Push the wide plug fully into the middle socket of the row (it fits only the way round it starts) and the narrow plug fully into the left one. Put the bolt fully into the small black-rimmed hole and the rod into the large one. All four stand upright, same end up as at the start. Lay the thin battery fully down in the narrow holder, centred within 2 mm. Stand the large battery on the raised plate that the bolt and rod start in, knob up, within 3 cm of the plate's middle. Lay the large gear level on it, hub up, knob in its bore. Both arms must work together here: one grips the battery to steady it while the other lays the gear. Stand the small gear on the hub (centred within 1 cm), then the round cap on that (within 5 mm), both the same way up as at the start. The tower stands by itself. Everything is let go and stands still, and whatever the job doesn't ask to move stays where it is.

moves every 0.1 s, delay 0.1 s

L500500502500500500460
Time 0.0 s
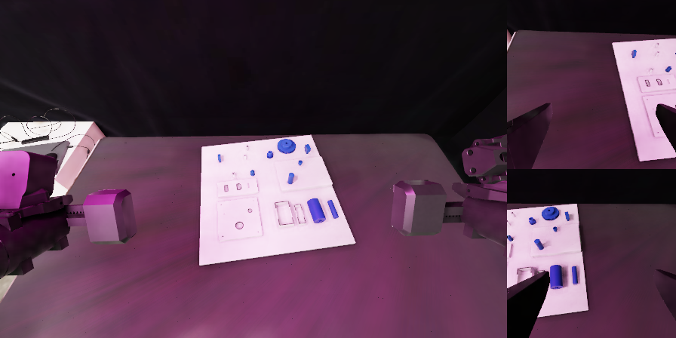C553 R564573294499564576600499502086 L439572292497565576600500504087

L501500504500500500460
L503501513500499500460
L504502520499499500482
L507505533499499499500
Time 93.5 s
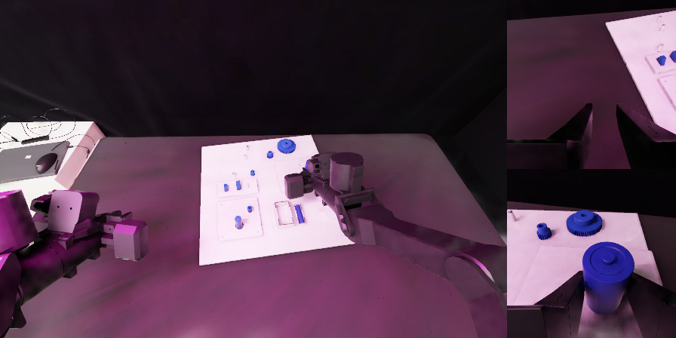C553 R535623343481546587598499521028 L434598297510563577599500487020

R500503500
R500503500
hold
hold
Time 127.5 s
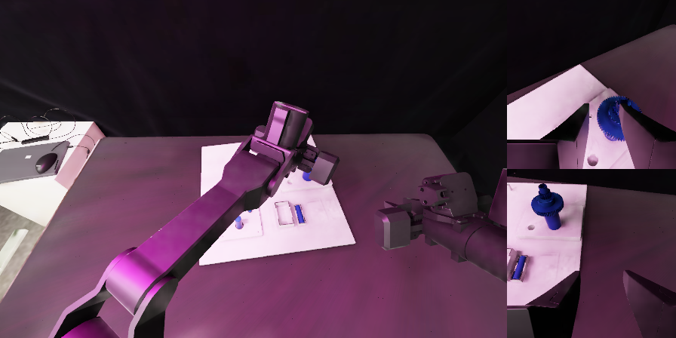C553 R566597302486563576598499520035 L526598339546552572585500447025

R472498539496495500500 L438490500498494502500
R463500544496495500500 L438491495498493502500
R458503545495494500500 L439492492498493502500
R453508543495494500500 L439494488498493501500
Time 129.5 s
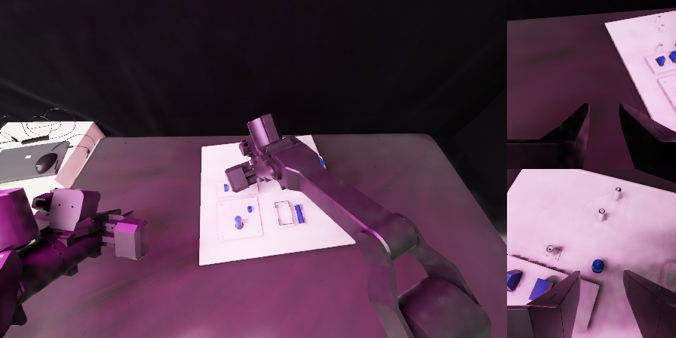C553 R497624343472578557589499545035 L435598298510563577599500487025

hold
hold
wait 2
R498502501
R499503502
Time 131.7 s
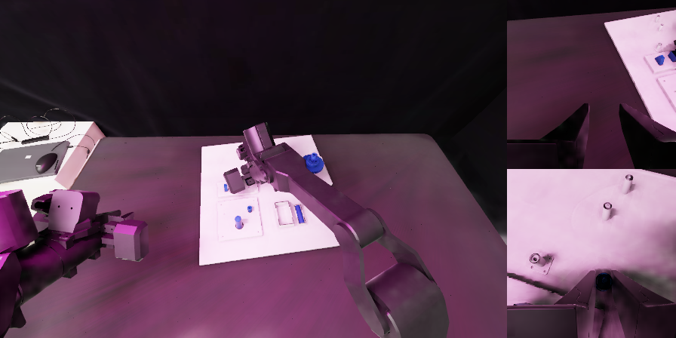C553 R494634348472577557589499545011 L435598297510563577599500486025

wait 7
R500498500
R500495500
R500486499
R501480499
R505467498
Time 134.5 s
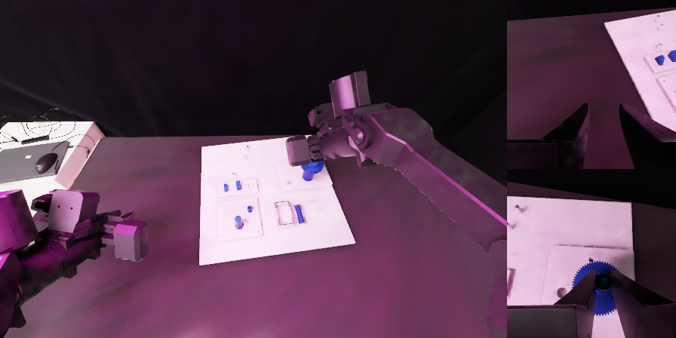C553 R536604343487578561598500521011 L435598297510563577599500486025

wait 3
R500501499
R500503499
R500505499
R500504500
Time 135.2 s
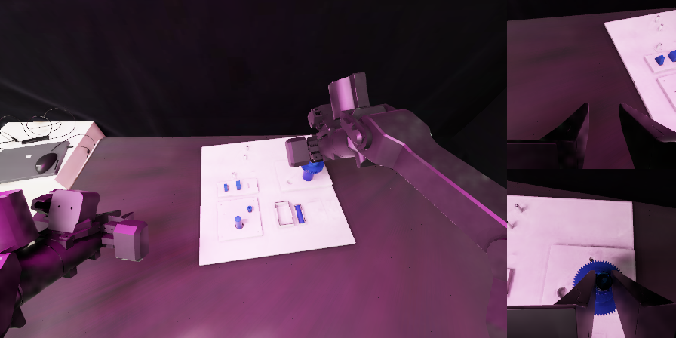C553 R536605343487578561598500521011 L435598297510563577599500486025

R500504500
R500502500
hold
hold
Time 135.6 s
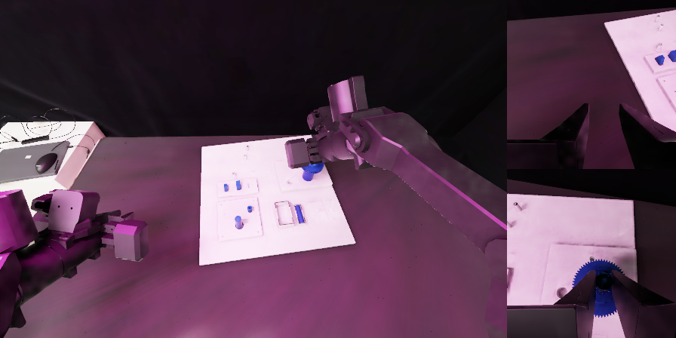C553 R536606343487578561598500521011 L435598297510563577599500486025

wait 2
R500500500501500500514
R500500500501500500514
R500501500500500499513
hold
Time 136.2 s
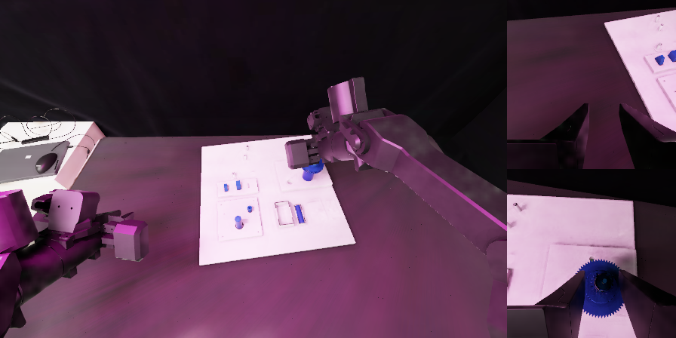C553 R536606343487578562598499521025 L435598297510563577599500486025

hold
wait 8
R500498499
R501496498
R501489496
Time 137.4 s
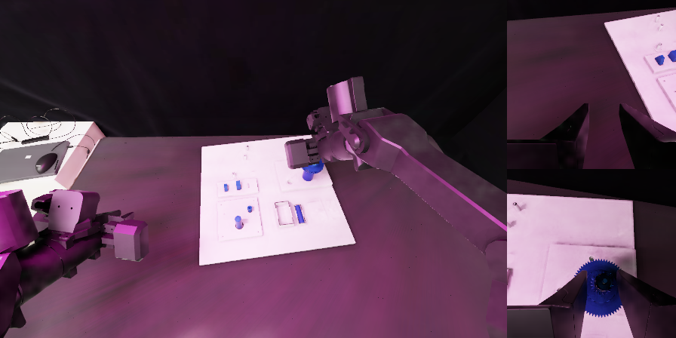C553 R536605342488578561598499521024 L435598297510563577599500486025

R501483494
R507477489501500501500
R513475484
R528481474503500501500
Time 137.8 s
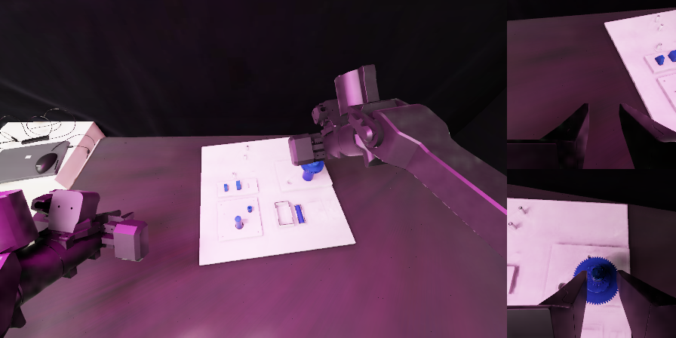C553 R539597339487577562598499521024 L435598297510563577599500486025

R538486466505501502500
R543494459506501502500
R541498455507501502500
R536504452507501501500
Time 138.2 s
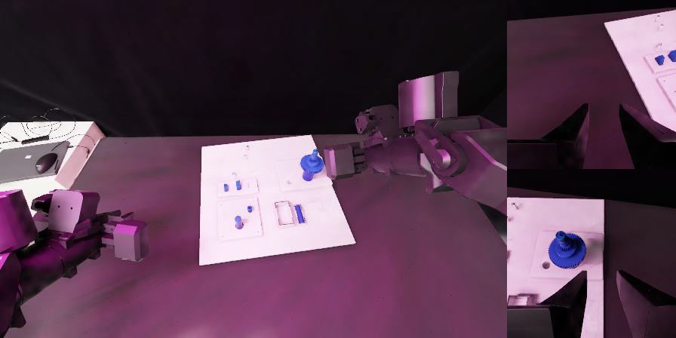C553 R555593323486572568598501519024 L435598297510563577599500486025

R532507451507501501500
R524511455506500500500
R518513461506500500500
R512511471504500500500
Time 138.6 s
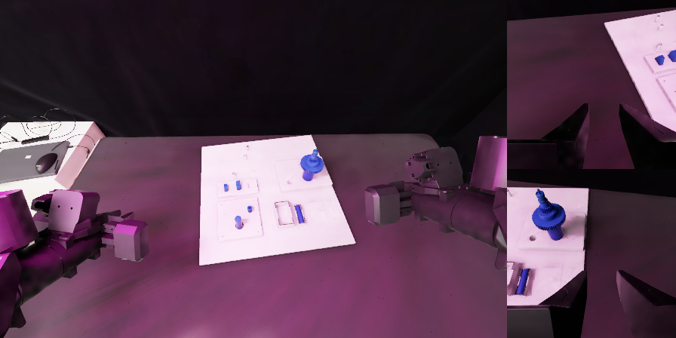C553 R565595307486566574598500518024 L435598297510563577599500486025

R508509479503501500500
R504504488
R502503494
R500501498
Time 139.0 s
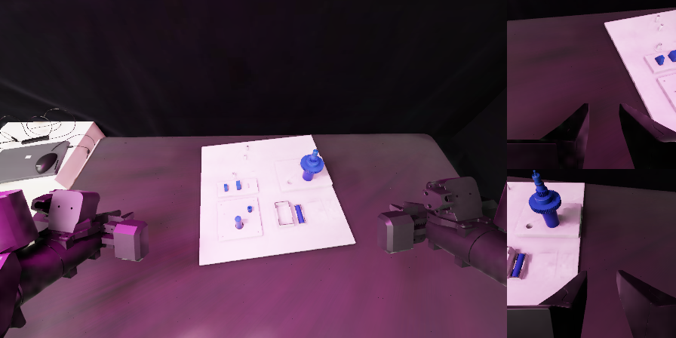C553 R568598300487563577598499517024 L435598297510563577599500486025

hold
hold
hold
hold
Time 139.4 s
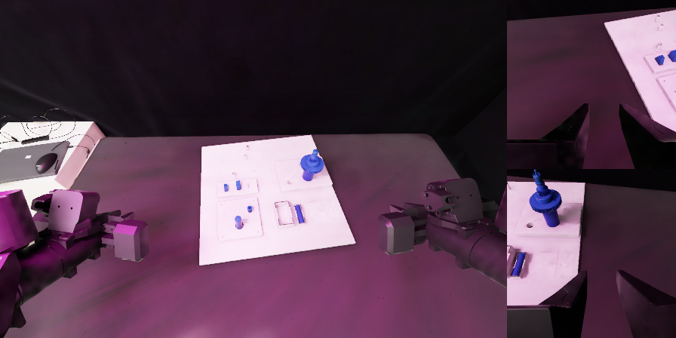C553 R568598299487563577598499518024 L435598297510563577599500486025

hold
hold
hold
hold
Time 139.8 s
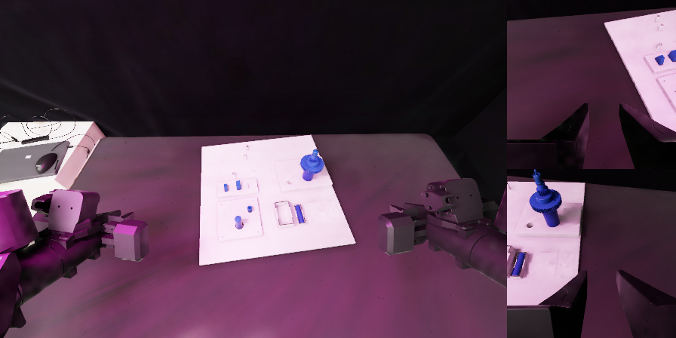C553 R568598299487563577598499518024 L435598297510563577599500486025

hold
hold
hold
hold
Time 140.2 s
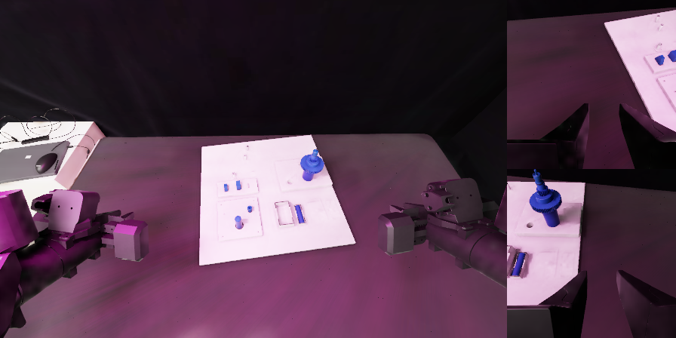C553 R568598299487563577598499517024 L435598297510563577599500486025

hold
hold
hold
hold
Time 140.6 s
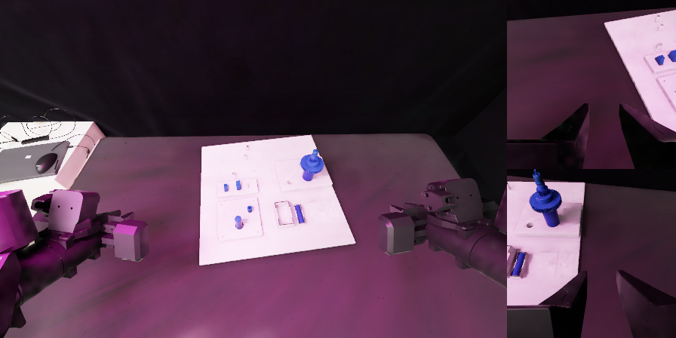C553 R568598299487563577598499517024 L435598297510563577599500486025

done
